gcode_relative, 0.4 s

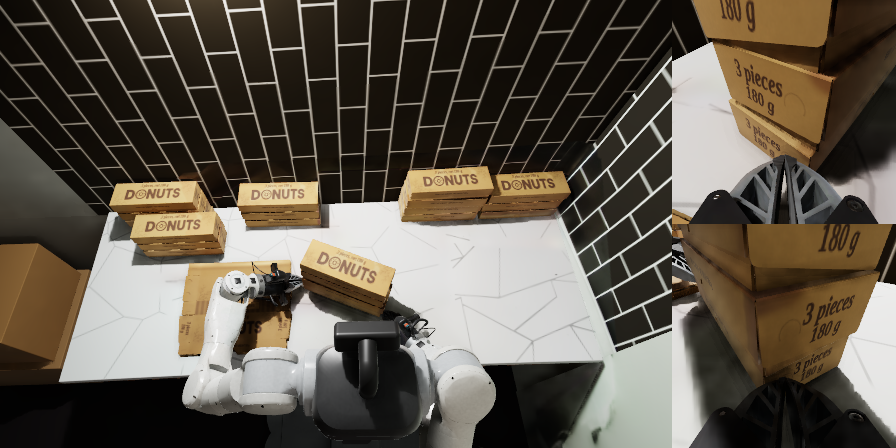R 273 -92 31, 74 50 -44, 56 -83 1, 0. L 388 188 33, 28 -81 -52, -95 -31 -4, 0. Camera -141 44 1348, 50 2 -87, 0 -100 -2

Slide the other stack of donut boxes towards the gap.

T1 G91 G1 X15.7 Y-6.3 Z-0.5 A0.0 B0.2 C2.3 S0.0
T2 G91 G1 X5.5 Y-5.3 Z-0.2 A-0.2 B0.0 C2.1 S0.0
